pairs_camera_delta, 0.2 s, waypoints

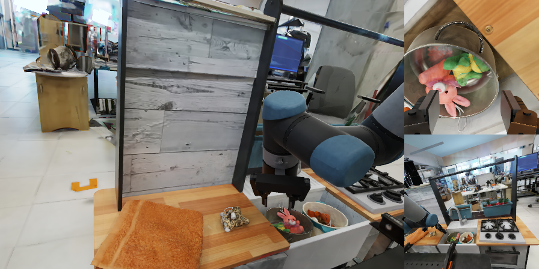R 196 176 581, 16 80 57, -95 -4 32, 49. Camera 490, 15 -92 -35

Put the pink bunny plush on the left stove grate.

position x=+36 y=+10 z=+26 rotation rx=+4.5 ry=+4.7 rz=-3.5 grip=+1
